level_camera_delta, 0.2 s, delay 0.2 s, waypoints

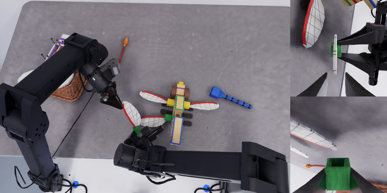R -26 754 194, -17 68 72, -81 32 -49, 24. L -85 679 260, 56 66 -50, 14 -67 -73, 19. Camera 824, 0 92 39, 100 0 0

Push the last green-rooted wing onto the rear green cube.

R501499500500501501486 L517513487501498499499
